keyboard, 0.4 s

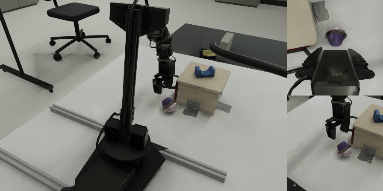R 71 420 606, 4 97 -24, -61 -16 -77, 50. Camera 497, 1 60 80, 100 -1 0

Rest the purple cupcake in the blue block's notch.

> d5 f26 s9 k1 q1
